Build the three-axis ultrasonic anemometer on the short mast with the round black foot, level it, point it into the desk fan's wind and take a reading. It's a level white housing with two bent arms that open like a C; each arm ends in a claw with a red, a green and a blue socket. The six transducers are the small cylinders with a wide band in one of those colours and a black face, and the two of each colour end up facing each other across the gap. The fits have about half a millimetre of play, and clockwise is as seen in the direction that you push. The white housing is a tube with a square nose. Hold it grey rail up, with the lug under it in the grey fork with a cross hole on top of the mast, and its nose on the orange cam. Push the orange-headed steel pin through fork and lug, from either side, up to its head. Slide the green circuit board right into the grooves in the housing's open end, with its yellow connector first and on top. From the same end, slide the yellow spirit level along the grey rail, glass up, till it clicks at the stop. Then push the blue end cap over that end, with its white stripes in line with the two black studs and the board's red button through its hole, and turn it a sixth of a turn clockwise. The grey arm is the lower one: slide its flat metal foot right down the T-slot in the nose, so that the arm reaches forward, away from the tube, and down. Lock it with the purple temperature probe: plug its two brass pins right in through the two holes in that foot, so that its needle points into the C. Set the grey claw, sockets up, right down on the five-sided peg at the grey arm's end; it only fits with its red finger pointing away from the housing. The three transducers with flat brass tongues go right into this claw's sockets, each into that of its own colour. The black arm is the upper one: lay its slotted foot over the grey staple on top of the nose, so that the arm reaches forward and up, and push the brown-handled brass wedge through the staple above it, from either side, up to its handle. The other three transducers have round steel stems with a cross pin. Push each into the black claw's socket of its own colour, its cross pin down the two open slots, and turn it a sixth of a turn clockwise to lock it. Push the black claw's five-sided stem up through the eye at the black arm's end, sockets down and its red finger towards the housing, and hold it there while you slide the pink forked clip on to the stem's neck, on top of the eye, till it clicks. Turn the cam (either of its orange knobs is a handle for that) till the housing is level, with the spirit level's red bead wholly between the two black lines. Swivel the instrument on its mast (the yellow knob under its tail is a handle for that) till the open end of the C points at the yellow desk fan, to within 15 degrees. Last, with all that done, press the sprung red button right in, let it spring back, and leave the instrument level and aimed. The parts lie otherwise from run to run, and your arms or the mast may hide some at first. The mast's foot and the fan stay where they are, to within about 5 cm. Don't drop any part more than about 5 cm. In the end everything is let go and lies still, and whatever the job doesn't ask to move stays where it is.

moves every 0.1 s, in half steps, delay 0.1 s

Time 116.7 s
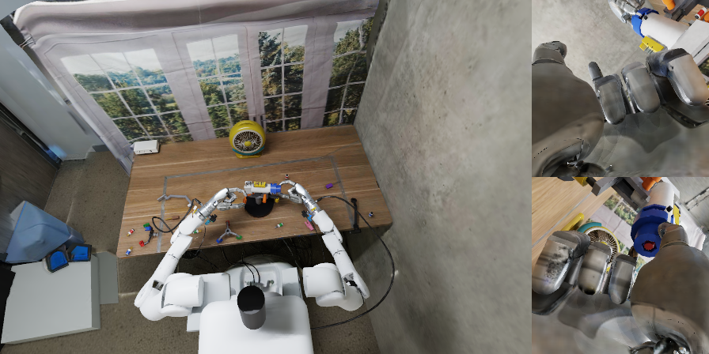C557 R515804430401511512488497401035e583790306 L474778402598509480521493598035e388785299

R494500500
R496500500
R496500500
R496500502
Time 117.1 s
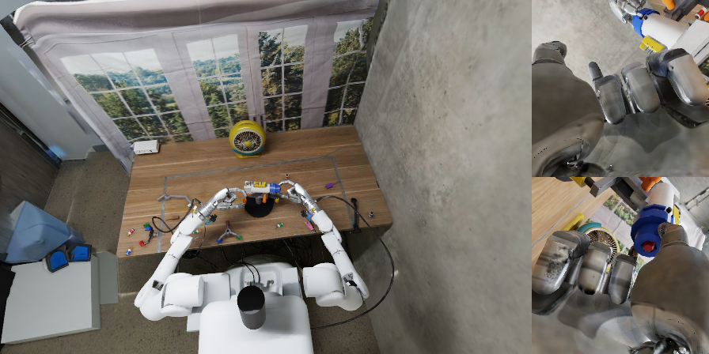C557 R514804430401511512488497401035e582790306 L474778402598509480521493598035e388785299

R494500502
R492500502
R488502501
R490502501
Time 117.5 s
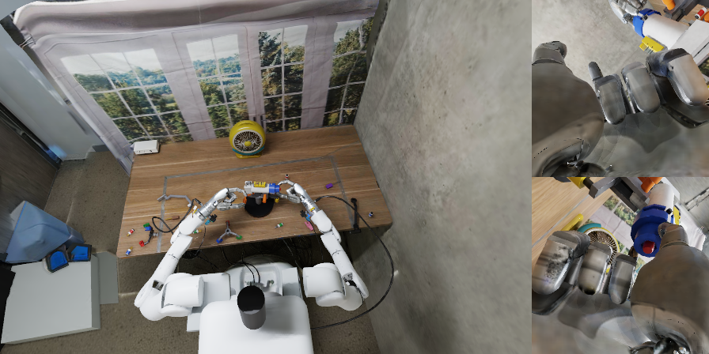C557 R513804430401511512488497401035e582790306 L474778402598509480521493598035e388785299

R492500502
R496500502
R496500500
R496500500
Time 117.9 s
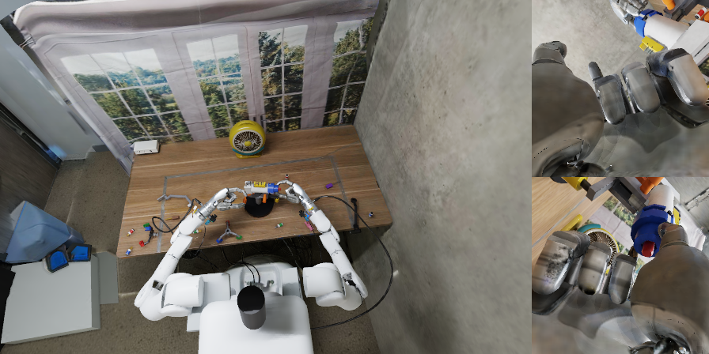C557 R512805430401511512488497401035e581791306 L474778402598509480521493598035e388785299

R494500502
R494500502
R494500500
R496502500
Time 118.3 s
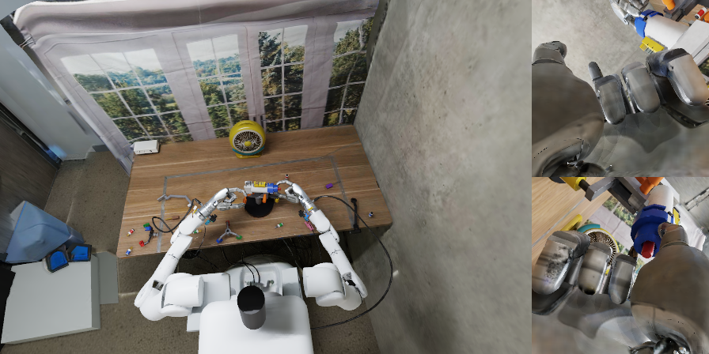C557 R512804431401511512488497401035e582791306 L474778402598509480521493598035e388785299

R500500500
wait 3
R498500500484502501490
R498500498470504504490
R498498494464504504490
R500496494464504504490
R498496494466502502490
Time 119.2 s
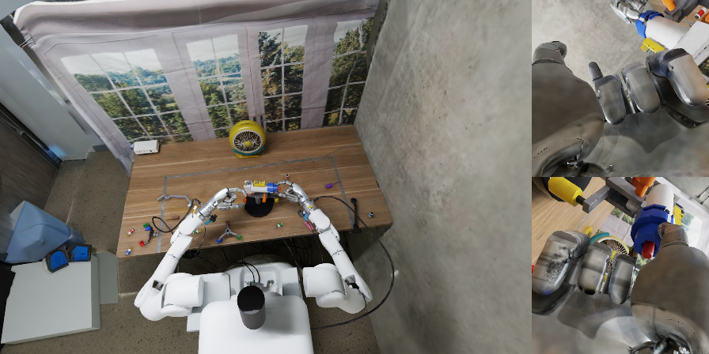C557 R511804431401510512486475404035e585789303 L474778402598509480521493598035e388785299

R500496496466502502490
R500494496464504502490
R500494496464504502490
R500494498466502502490
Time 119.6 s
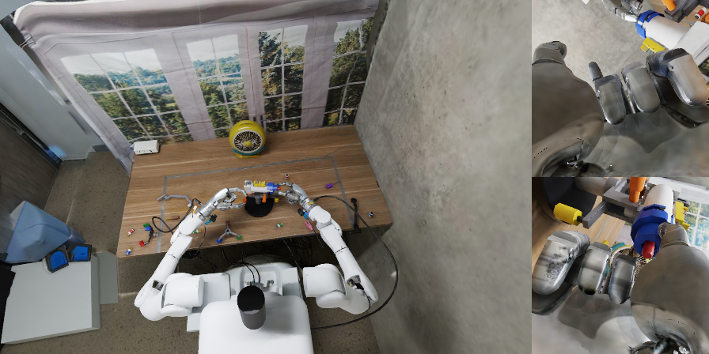C557 R511804430401510512485450415035e589786302 L474778402598509480521493598035e388785299

R500494500466502504490
R500492500464504504490
R500492500464504502490
R502492502466504502490
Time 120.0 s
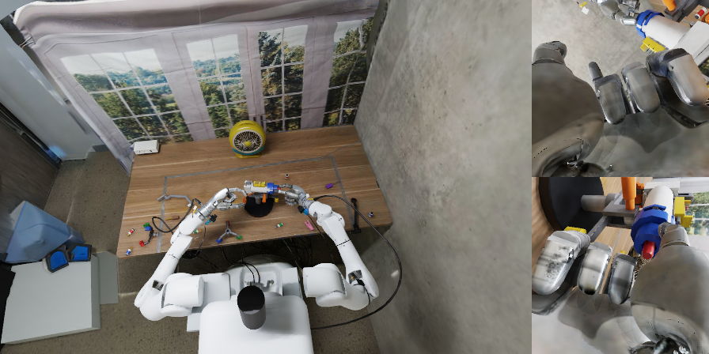C557 R511804430401510511485429431035e590785308 L474778402598509480521493598035e388785299

R502492504466504504490
R502492504472502504490
R502492506478502503490
R502494506482504503490e504488536
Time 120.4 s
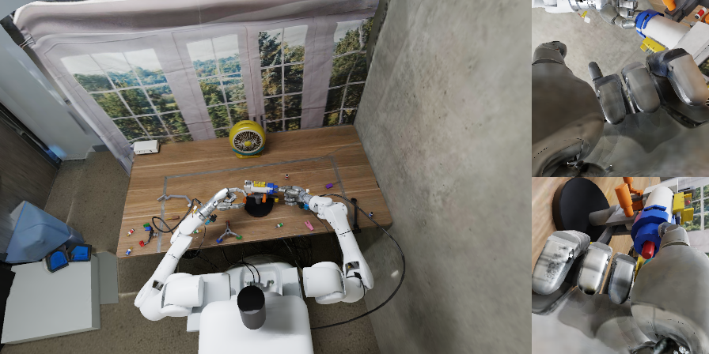C557 R511804429401511511485415449035e588785317 L474778402598509480521493598035e388785299

R502492506482504503490e510482535
R502496506486502501490
R502496506488500501490
R502496506494502502490
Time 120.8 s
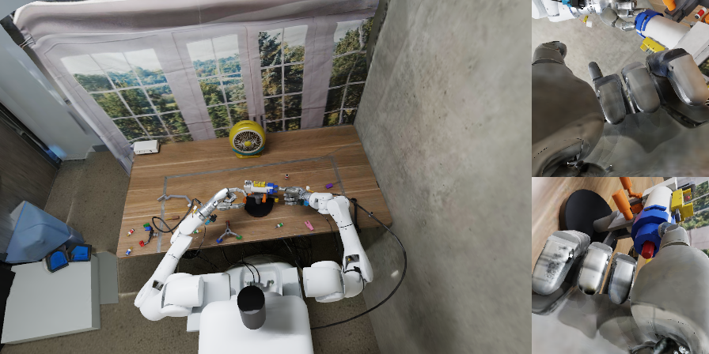C557 R511803429401510511486409461035e588783322 L474778402598509480521493598035e388785299

R502496506e510490507
R502496504e514488501
R502498504
R502498504
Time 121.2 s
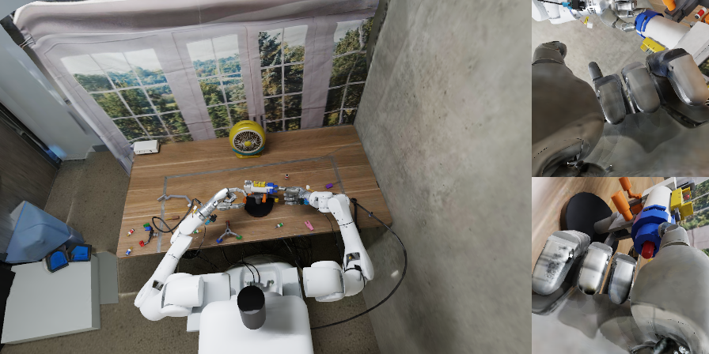C557 R511803429401510511487408463035e589782324 L474778402598509480521493598035e388785299

R502498504
R502498504
R502498504
R502498502
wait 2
R500498502500500500514
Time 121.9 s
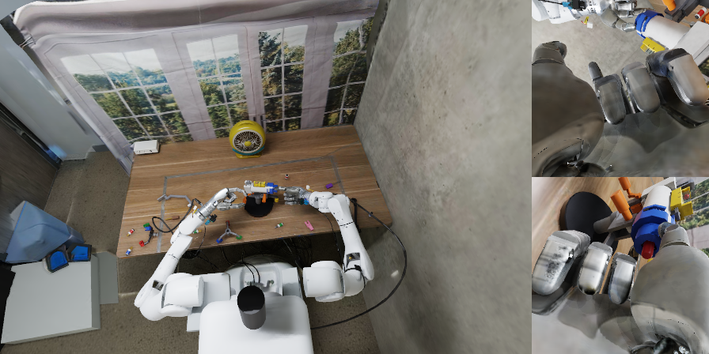C557 R511803430401510511487408463035e589782324 L474778402598509480521493598035e388785299

R500498502500500500511
R500498502500500500511
hold
hold
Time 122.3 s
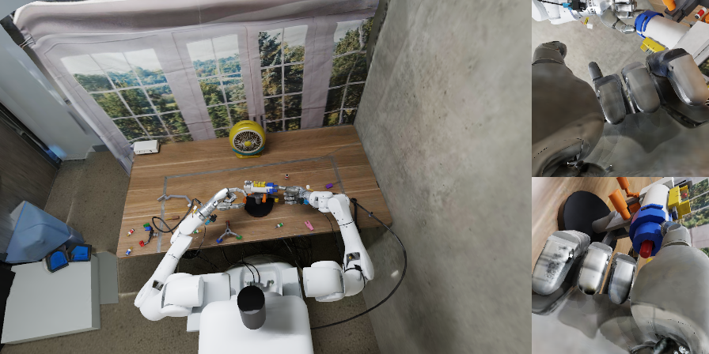C557 R511802430401510512487408462040e589781324 L474778402598509480521493598035e388784299

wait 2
R512500497 L471504508501498514490
R524500495 L443510517504498526490
R526500498e539468492 L441508518504496526495
R538498500e549458489 L441508518504496526500
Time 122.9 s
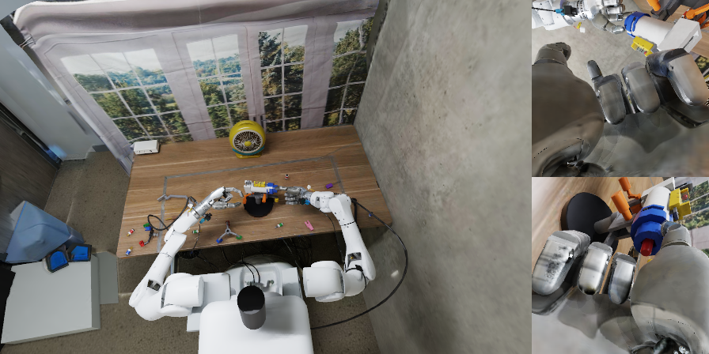C557 R512802429401509511487408463041e591780323 L467780404596519481521494598026e384781299

R546500497 L435512518506498530500
R538504494 L445508517504498526500
R526500508511498491500e529468492 L443508521504496526500
R515494519521494483500e528466498 L437514518506496532500
